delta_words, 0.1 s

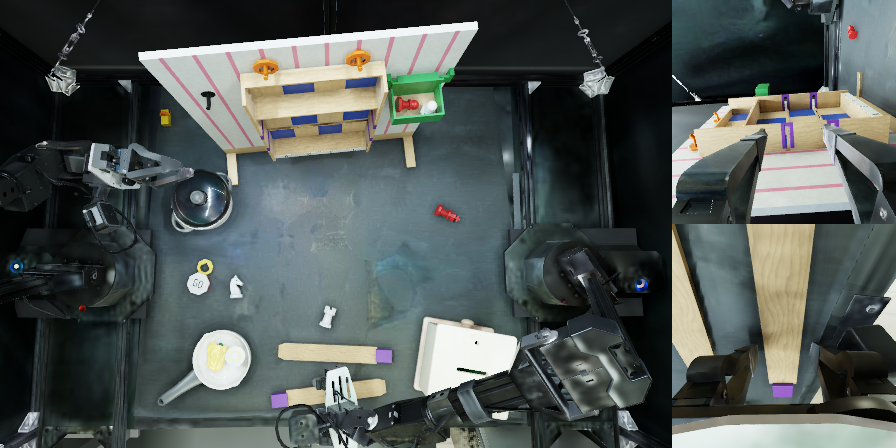R -21 838 -267, -50 86 -5, 11 1 -99, 49. L -247 645 158, 99 1 -12, -1 100 2, 40. Camera 855, 1 99 11, 100 -1 0

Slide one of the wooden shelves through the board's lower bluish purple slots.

R away 1 tipaway 0 close 41 L right 0 open 1
